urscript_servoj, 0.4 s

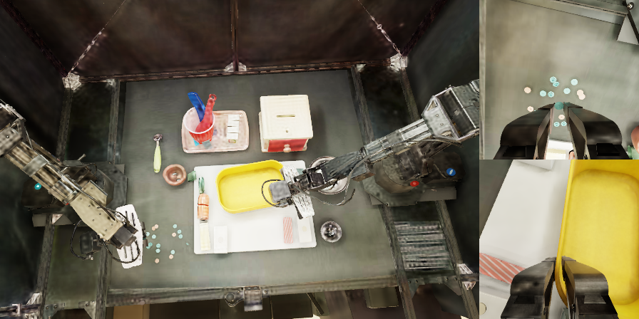R joints 10 -1 46 6 11 -11, -76 -90 51, -12 54 -83, 96 26 3, 5. L joints -44 -15 45 0 60 125, -161 290 78, 1 1 -100, 98 19 1, 10. Camera -289 27 976, 36 -2 -93, -6 -100 -1
servoj([0.1763, -0.0197, 0.8038, 0.1118, 0.1841, -0.1910]) # right
rq_move(232) # right
servoj([-0.7654, -0.2681, 0.7897, 0.0026, 1.0470, 2.1818]) # left
rq_move(212) # left

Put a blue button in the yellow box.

servoj([0.1737, -0.0197, 0.8079, 0.1133, 0.1858, -0.1868]) # right
rq_move(255) # right
servoj([-0.5738, -0.2507, 0.6631, -0.0036, 1.1404, 2.3720]) # left
rq_move(255) # left
